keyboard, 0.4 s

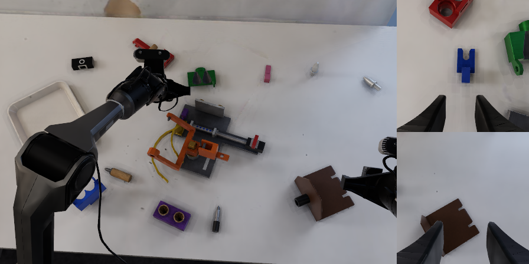R 314 625 207, 11 79 60, 99 -1 -17, 38. L -112 808 503, 3 88 48, 100 0 -7, 27. Camera 873, -2 90 43, 100 2 0

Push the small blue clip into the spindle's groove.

R> x1 L> w1
